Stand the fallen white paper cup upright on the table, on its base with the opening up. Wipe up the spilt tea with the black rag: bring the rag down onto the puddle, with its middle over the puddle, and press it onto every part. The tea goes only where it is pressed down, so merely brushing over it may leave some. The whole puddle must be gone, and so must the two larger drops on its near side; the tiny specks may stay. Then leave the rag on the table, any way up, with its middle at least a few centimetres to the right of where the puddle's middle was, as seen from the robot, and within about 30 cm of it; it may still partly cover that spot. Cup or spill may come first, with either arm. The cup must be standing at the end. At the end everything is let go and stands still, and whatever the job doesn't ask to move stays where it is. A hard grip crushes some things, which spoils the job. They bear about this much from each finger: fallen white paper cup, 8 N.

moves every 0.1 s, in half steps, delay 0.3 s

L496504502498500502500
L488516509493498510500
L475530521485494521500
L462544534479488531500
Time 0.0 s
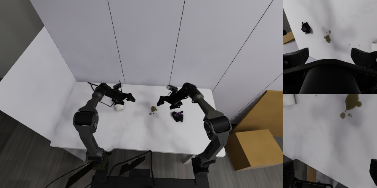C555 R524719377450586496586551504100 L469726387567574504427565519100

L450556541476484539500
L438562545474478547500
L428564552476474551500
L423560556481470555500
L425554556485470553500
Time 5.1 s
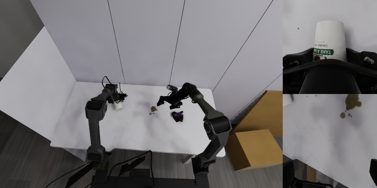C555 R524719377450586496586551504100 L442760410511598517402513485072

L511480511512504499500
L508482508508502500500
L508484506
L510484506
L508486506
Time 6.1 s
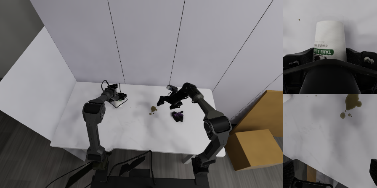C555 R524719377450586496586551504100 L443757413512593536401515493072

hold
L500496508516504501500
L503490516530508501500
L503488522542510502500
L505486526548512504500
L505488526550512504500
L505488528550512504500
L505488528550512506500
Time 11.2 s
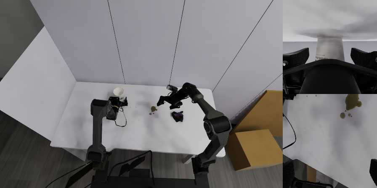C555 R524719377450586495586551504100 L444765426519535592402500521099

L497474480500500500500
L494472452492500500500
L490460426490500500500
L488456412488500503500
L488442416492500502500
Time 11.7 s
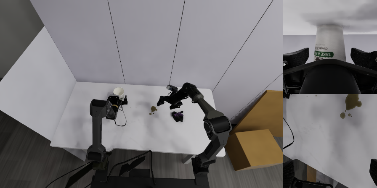C555 R524719377450586495586551504100 L444758426519529594402499520099

L490434422
L491426434502500500500
L491424440506500500500
L494454462
L497486478
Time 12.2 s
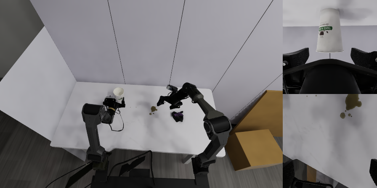C555 R524719377450586495586551504100 L442743410519530593402500520099

L498508490
L498516492494500500500
L500516494494500502500
L500514494494500502500
L500512496
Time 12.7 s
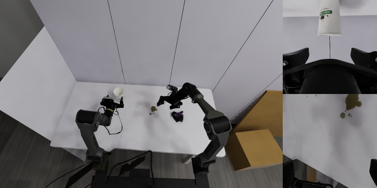C555 R524719377450586495586551504100 L442733405519525595402499520099

L498510496
L498506498
hold
hold
hold
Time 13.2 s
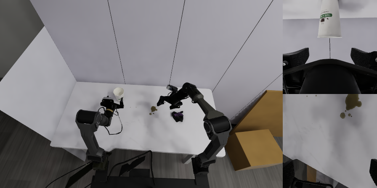C555 R524719377450586495586551504100 L441734405519527594402500520099

R502504500502498498500
R510514504506490494500
R522530507513480485500
R539546512519466477500
R551560518525454471500
R561570519528444467500
R571572521530436462500
R577572522528430461500
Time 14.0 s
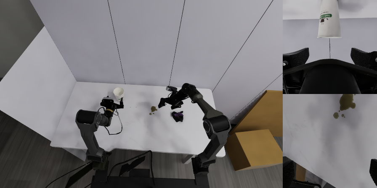C555 R528724376457590495588543518100 L441735404519528594402499520099

R579568524526426461500
R577564524522424461500
R575558522518426463500
R569550521512432467500
R561540519509440474500
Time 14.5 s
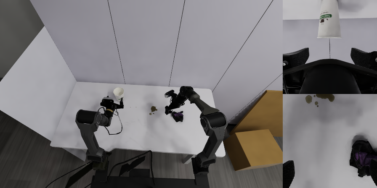C555 R542739377482598497576516563100 L441735404519528594402499520099

R549528516507452478500
R535518512505468486500
R520510509504482492500
R510504507504492496500
R506502506
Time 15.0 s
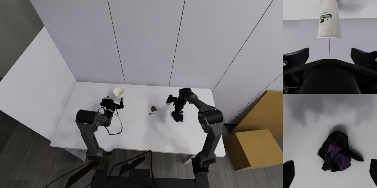C555 R555749379501600499544500590100 L441735404519528594402499520099

R506502506
R506500504
R504500504
R504500504
R502500504
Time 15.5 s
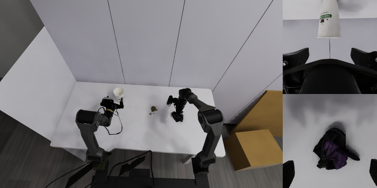C555 R556750379503600500539498592100 L441735404519528594402499520099

R502498502
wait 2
R502522502508500502500
R504546502514500503500
R504566504512498503500
R502572506506498502500
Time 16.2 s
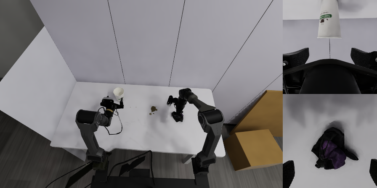C555 R557750379504600501539497592100 L441735404519528594402499520099

R500568506498500500500
R498564502492500498500
R498550500490500498500
R498538500492500498500
R498520506496500500495
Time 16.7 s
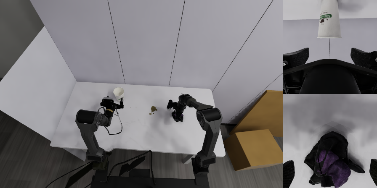C555 R558764379503600505538494592100 L441735404519528594402499520099

R498506510500502500495
R496500510502502502492
R496498508502502502492
R496498508502502502492
R496498506502500500492
